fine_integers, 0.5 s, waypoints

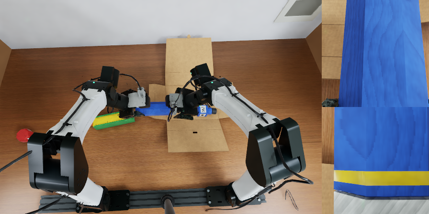R 340 -47 95, 4 60 -80, 100 2 7, 79. L 340 93 104, 4 -62 -79, -100 0 -4, 53. Camera 68 20 797, 37 -1 -93, -4 -100 -1
34037,-4674,9522,-18353,-19151,-6770,7923,33957,9259,10415,18416,-18623,6802,5288

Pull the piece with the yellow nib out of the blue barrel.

33616,-4849,9092,-18412,-18998,-6659,7972,33951,9266,10401,18424,-18620,6793,1264
